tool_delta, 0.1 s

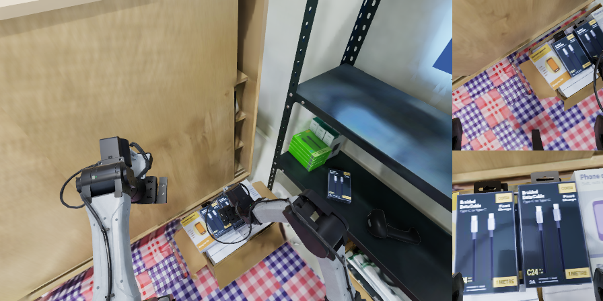R 13 898 472, -28 83 49, 87 0 49, 97. L -234 576 354, -1 90 44, 100 -1 4, 98. Camera 1264, -1 75 66, 100 2 0

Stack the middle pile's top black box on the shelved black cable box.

R504478529501501497501 L500500500
